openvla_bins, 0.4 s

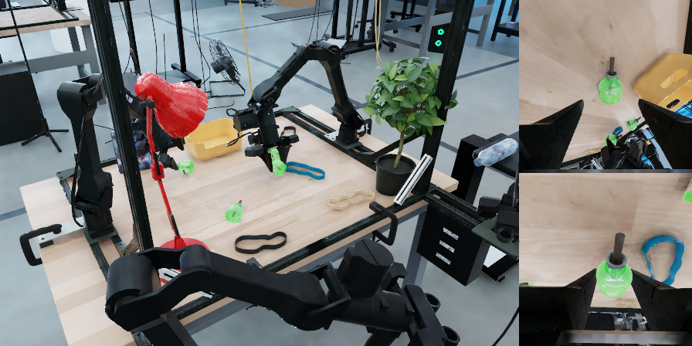R 59 -22 1420, 23 95 22, 82 -31 49, 46. L -268 -51 1423, 42 57 70, 12 -80 58, 80. Camera 784, -1 -85 -53

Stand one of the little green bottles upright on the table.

119 125 133 171 104 154 114 128 128 128 128 128 128 255
